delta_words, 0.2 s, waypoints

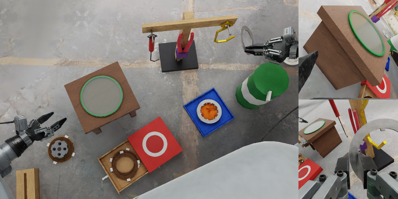R 338 916 405, -92 36 17, 28 28 92, 14. L -316 999 192, 67 35 66, 67 -66 -33, 101. Camera 1200, 0 97 24, 100 0 0

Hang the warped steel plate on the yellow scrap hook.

R left 6 up 3 away 13 tipnear 1 cw 2 tipleft 1 close 14 L right 0 tipaway 0 open 1
